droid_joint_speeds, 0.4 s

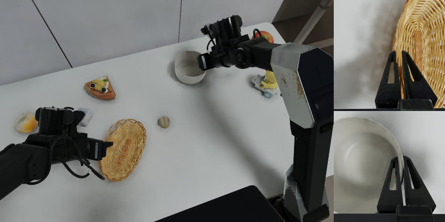R joints 5 123 -87 12 6 3, 510 -275 45, 61 15 -78, 12 -99 -10, 5. L joints -26 109 -62 11 -26 -2, 321 94 38, 20 -61 -77, -56 -72 42, 6. Camera 67 3 663, 43 -14 -89, -31 -95 0

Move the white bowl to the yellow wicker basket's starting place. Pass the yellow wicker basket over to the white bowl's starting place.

[0.21, -0.26, -0.19, 0.43, -0.01, 0.03, 1.00, 0.14, -0.32, -0.15, 0.32, 0.21, -0.37, 1.00]
